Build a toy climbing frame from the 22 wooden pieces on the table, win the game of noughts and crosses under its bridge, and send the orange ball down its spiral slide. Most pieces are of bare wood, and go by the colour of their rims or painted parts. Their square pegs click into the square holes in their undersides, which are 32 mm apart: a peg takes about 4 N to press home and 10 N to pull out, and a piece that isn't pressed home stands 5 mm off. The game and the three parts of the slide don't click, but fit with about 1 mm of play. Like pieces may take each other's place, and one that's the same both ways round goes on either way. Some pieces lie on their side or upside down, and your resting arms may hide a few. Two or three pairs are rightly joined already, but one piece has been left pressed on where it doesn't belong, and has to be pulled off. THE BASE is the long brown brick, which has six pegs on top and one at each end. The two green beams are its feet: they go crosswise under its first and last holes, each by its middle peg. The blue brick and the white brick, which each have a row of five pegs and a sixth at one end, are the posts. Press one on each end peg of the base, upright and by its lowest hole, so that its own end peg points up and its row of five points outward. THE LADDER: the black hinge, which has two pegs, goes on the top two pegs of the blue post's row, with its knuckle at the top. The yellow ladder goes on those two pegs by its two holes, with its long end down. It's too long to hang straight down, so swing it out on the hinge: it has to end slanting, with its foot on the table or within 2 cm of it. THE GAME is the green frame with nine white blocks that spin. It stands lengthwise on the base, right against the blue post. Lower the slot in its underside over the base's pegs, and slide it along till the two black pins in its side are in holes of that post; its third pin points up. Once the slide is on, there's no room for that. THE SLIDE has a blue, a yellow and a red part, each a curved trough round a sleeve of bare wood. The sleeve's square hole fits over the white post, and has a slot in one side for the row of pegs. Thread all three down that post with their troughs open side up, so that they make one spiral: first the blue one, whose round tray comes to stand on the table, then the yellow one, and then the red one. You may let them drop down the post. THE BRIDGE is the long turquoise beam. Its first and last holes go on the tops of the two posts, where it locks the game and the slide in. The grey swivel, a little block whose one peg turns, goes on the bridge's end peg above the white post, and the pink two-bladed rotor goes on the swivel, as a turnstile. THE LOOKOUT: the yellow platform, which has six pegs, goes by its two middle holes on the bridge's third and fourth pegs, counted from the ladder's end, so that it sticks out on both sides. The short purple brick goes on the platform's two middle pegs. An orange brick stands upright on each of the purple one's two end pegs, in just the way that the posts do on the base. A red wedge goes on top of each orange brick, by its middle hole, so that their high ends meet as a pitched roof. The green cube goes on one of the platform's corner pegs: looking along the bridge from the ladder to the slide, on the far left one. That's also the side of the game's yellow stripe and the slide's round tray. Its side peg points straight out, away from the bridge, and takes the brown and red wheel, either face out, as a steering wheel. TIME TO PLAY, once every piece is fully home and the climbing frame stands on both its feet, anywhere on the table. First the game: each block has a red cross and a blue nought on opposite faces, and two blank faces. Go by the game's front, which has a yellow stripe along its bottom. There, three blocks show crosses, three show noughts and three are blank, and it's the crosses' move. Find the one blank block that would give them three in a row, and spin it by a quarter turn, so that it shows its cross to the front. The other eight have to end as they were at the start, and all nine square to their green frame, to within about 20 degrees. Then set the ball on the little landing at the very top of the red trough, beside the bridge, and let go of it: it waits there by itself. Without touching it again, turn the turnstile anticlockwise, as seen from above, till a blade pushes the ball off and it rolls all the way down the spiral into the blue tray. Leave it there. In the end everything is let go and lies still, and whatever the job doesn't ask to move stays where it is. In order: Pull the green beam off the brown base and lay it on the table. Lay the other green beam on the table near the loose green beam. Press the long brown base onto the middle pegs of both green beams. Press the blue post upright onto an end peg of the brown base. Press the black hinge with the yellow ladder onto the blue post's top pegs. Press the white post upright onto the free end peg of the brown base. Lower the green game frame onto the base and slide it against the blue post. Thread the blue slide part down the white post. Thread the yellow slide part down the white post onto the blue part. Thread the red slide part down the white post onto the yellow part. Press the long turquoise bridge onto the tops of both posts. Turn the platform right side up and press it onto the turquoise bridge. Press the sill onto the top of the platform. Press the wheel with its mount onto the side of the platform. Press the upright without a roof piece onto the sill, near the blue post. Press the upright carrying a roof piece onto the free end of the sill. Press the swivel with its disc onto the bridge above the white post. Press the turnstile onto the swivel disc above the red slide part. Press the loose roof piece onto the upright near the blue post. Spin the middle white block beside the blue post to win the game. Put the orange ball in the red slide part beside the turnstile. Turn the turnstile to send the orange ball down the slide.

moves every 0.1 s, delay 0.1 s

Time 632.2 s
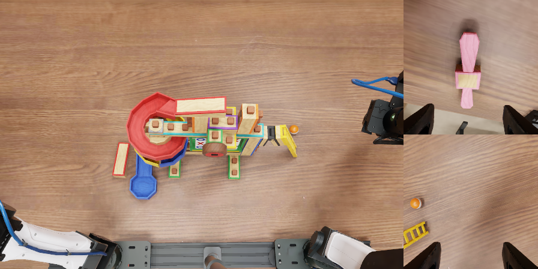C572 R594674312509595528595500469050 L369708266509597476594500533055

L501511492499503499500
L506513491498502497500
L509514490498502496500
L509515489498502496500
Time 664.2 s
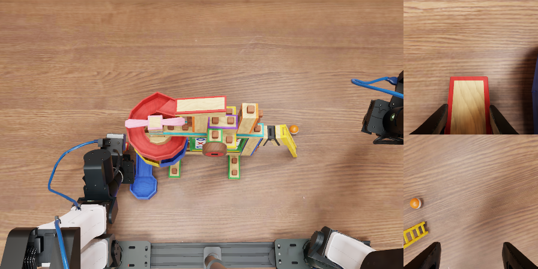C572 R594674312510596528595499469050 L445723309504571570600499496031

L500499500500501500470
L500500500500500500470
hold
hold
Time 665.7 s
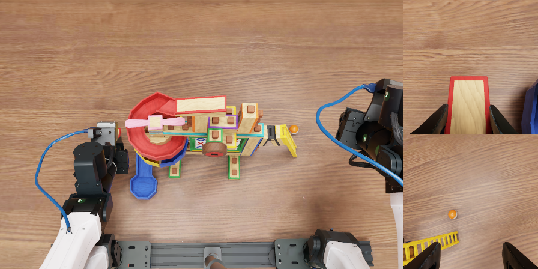C572 R576663310509583556597504478050 L443708314500563578600502499031

R476499489512501506500 L471464513511488511490
R477500490511500506500 L470461512512488512490
R478502490510500507500 L471460511512488512490
R477502491510500508500 L479459512509491511490
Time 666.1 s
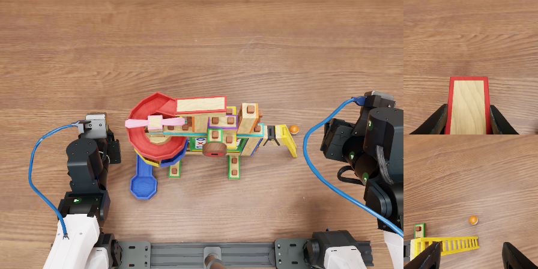C572 R566659306502572570598513484050 L435696318485551585599511510031

R476503492510500509500 L486457514507494511490
R479503493509500509500 L491459513505496510490
R479504492509500510500 L496461514503498510490
R478504491509499511500 L500462516501500510490
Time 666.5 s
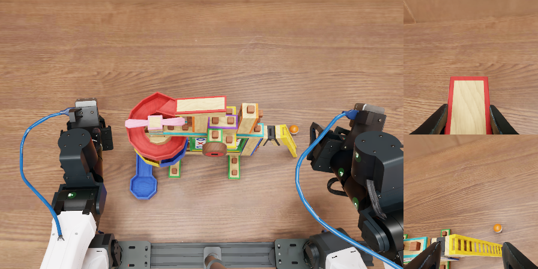C572 R557655303491560579597524493050 L432683323477542588597518517031

R482504493507500510500 L500468516500501509490
R481504495505501511500 L505470515499503508490
R477504497505500511500 L511471514498506507490
R473504497505499512500 L516465516499508507490
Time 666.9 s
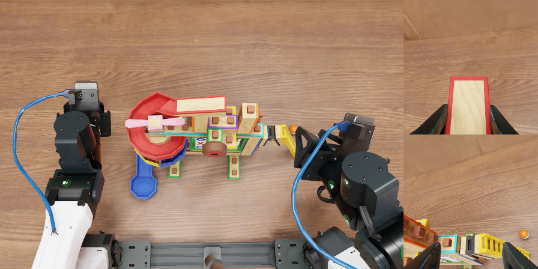C572 R548653301479550584593535502050 L433672328477540589596524514031

R485506499503502508500 L511475512500506505490
R483508498501502508500 L514477511499507505490
R475507498501500509500 L518478511497509506490
R467507497501498509500 L524469514497512506490
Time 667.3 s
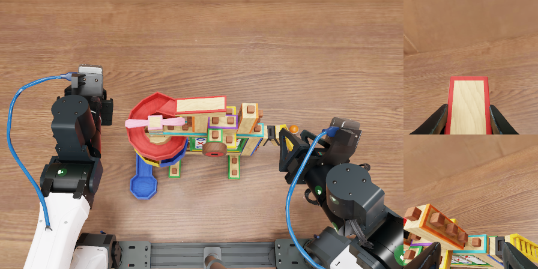C572 R539650299469542585589545510050 L437662332481540590596528507031

R468507494500499510500 L527465514498513506490
R469506491500499511500 L529466513498514506490
R471503489501500512500 L530469511498515506490
R484507494500502508500 L531470509497515506490
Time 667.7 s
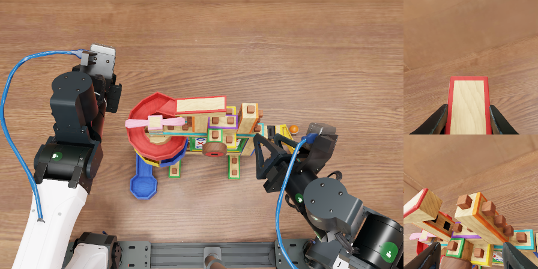C572 R526647296457534583581556519050 L446651336491542590594533494031

R496512499498504503500 L532470507497516506490
R503513502498505500500 L533470507498516505490
R501513501499503500500 L534470504498517505490
R501513501 L536472502497517505490
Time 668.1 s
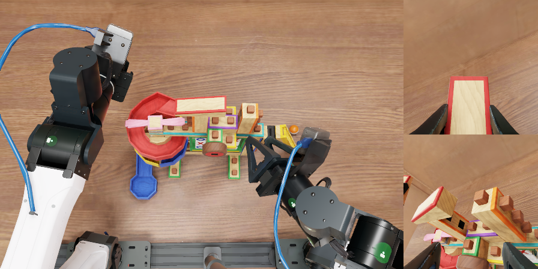C572 R523647295456532584578561518050 L455640338504545589591536478031

R500513501 L536472501498517505490
R501509500 L536473499498518505490
R500504500 L537475496498519506490
L535479496498518505490
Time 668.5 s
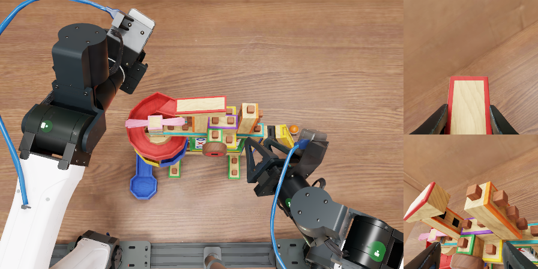C572 R523650295457533584578560516050 L466630338517549585584538461031

L537480494498519505490
L538483492497520505490
L534487493497517504490
L536490491497519503490
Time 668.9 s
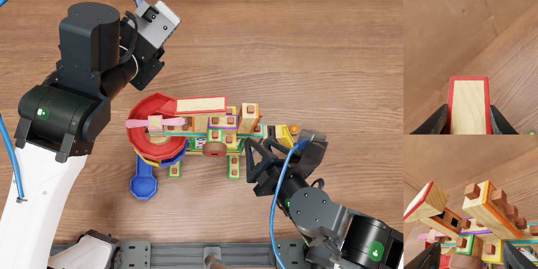C572 R523650295458533584578560516050 L477623335531553579574540445031

L539492488495521504490
L532495491496517503490
L535499490496518502490
L539504487494520502490
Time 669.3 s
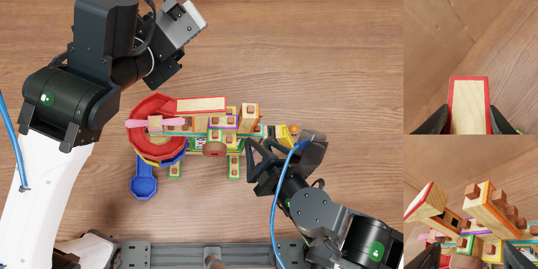C572 R523650295457533584578560516050 L487619331543558570561538431031

L533505490495517502490
L534507490494518501490
L537509486492519501490
L532507489494516501490
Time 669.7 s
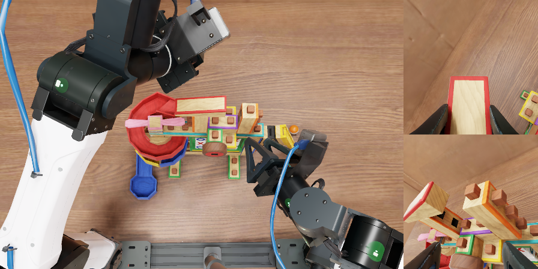C572 R523650295457533584578560516050 L497620327552563557548534419031

L534512488493517500490
L535516486491518500490
L531515488492516500490
L533518487491517499490
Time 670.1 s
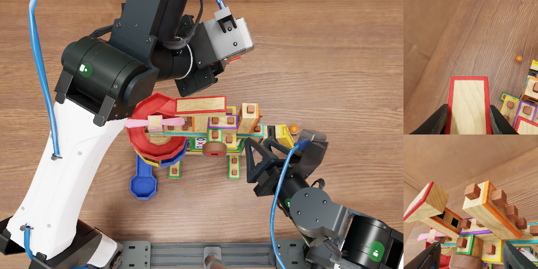C572 R523650295457533584578560516050 L507623323561567543534526410031

L535519484489518499490
L531516485491516499490
L533518483490517499490
L532518481489517498490
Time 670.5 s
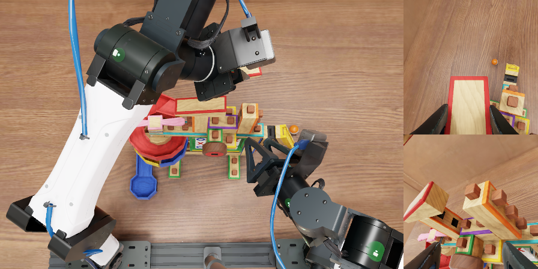C572 R523650295457533584578560516050 L516628319566570526521517404031

L529515483490515498490
L525518484490513498490
L521517485491512499490
L518517485491511499490
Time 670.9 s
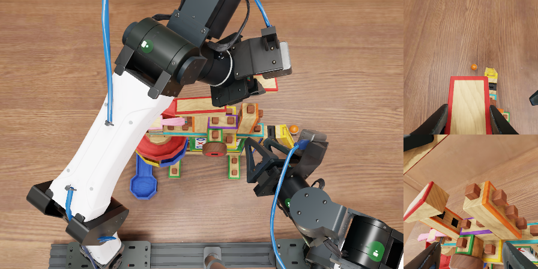C572 R523650295457533584578560516050 L524632315569571511509507401031

L517518487492510500490
L514515491494508500490
L509515493495506500490
L506516496496504500490
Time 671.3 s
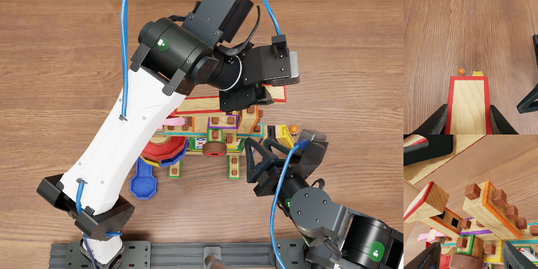C572 R523650295457533584578560516050 L528635312570571502502502400031

L504518497497503500490
L502516496
L500511494
L499504493
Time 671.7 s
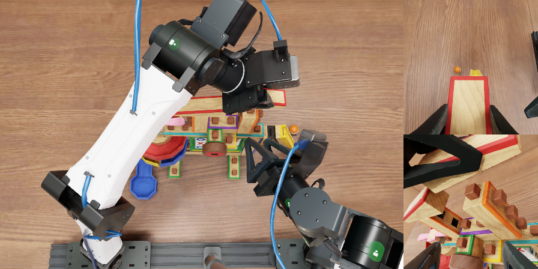C572 R523650295457533584578560516050 L529642313569572499501498400031

L499500493
L499499494
L499499494
L500499494
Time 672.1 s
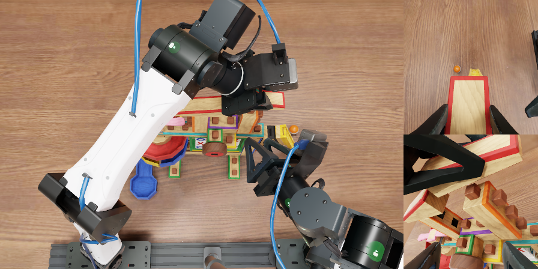C572 R523650295457533584578560516050 L529643312569572499501498400031

L500499494
L500498495
L500498495
L500498497
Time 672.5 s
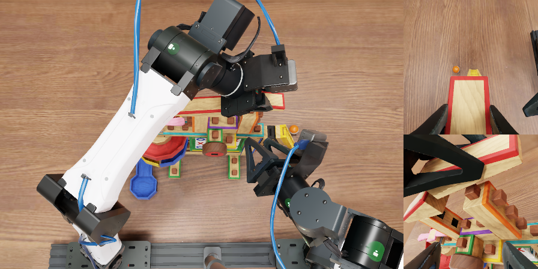C572 R523650295457533584578560516050 L529642312570571498500498400031

hold
hold
hold
hold
